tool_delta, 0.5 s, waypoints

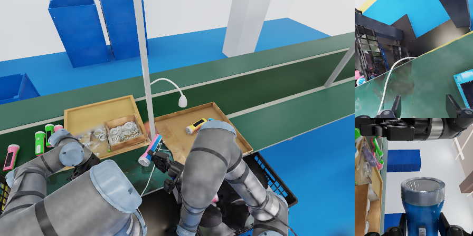R -115 737 479, -86 -9 51, 9 -100 -4, 44. L -308 847 413, 47 87 -13, -88 47 0, 60. Camera 962, 1 72 70, 100 -1 0

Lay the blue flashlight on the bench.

R500500500500500500460 L410336464574520533500
